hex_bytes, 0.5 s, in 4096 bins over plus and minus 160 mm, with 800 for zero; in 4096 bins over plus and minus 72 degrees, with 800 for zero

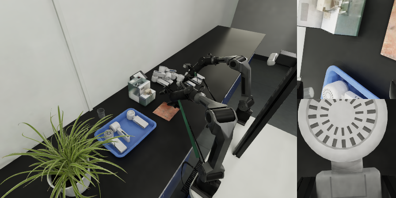R 310 759 1139, -48 87 12, 65 26 72, 44. L 107 660 795, -53 62 57, 62 75 -24, 73. Camera 842, 0 64 77, 100 0 0

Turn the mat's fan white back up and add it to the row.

84BA7F7BD74F7F2731FFF7107698E780F79D5C3404
